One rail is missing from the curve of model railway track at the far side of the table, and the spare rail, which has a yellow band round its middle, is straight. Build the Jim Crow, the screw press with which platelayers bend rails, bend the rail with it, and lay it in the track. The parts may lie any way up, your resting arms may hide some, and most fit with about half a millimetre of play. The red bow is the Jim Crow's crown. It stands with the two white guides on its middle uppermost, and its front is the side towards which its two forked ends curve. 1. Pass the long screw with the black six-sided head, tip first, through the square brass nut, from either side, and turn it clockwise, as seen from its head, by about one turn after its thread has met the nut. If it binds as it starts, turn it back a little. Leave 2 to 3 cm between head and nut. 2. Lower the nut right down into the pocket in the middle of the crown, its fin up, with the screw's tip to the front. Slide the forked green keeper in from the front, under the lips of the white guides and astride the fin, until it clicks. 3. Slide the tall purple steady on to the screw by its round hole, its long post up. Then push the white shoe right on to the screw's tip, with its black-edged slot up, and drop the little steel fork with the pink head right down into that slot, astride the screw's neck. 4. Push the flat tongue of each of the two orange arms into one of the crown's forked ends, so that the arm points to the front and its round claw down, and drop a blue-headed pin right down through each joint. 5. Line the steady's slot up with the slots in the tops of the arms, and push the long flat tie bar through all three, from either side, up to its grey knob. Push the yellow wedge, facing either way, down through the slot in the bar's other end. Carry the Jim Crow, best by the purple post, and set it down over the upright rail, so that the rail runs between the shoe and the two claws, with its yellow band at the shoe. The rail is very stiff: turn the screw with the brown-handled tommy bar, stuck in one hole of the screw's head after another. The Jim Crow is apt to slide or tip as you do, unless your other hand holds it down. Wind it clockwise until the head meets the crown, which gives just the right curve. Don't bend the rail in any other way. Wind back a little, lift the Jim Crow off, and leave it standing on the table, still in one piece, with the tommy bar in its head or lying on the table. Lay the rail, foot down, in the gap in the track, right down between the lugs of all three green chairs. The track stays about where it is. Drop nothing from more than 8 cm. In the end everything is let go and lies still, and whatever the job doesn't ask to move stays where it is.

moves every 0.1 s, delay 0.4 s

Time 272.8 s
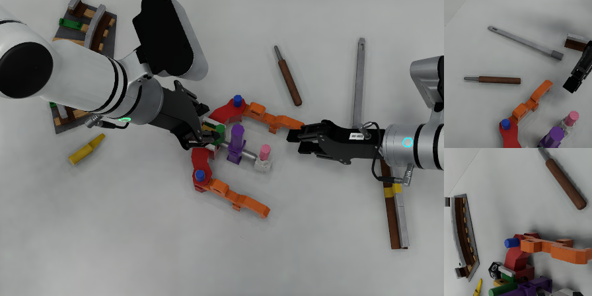C569 R527679321426561528557579478029e599588263 L495660321546587518534501406036e425550285

L510514500
L508512499
L507510499
L506507499
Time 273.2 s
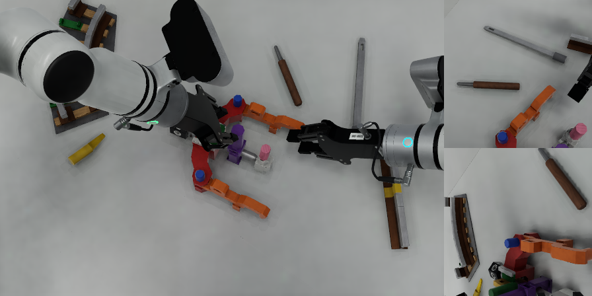C569 R527679321426561528557579478029e599588263 L502667323546587518534501406036e431557287

L505506499
L504506499
L505506499
L505507499
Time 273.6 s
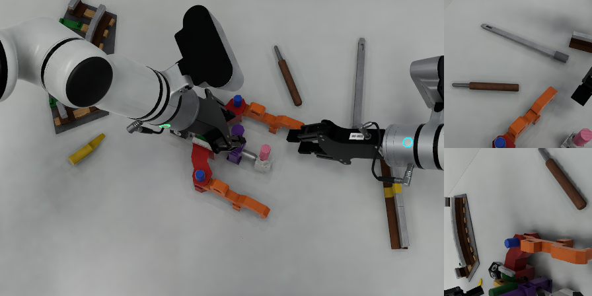C569 R527679321426561528557579478029e599588263 L505671323546587517533501406036e434562287

L504505499
L502503498499500499465
L502501498499500499465
L501501499499499500478
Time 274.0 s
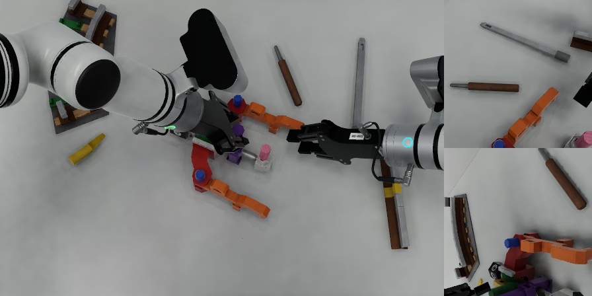C569 R527679321426561528557579478029e599588263 L506674324546587517533501406036e435565287

L501501499500500500484
L501501499500500500484
L501501499500500500484
hold
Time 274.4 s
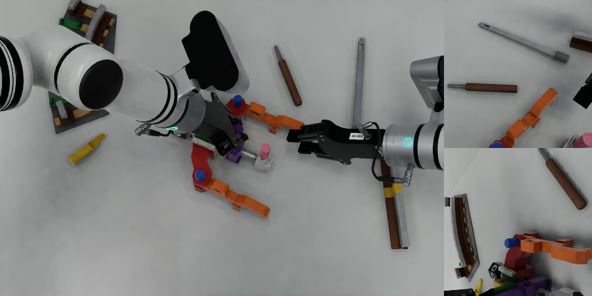C569 R527679321426561528557579478029e599588263 L507674324547587517533500406018e435566287

hold
hold
hold
R506499502495496495500 L500501499500500500521
